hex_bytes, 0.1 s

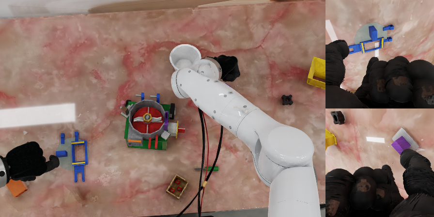R 199 1143 518, 10 99 -8, -63 0 -78, 32, tips 9 -125 199, 6 -170 199, 8 -122 129, 21 -120 123, 32 -118 111. L -342 1099 241, 5 100 -3, 74 -1 67, 48, tips -18 113 192, -15 176 195, -1 122 126, 9 123 120, 18 125 100. Camera 1214, 0 94 35, 100 0 0

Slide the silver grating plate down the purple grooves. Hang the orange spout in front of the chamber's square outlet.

7FC7FD7FB80C8017FEAED8008008008008008008008008008008008008008008008806E68708007E78606D47EC7EE8047F1815806800800800800800800800800800
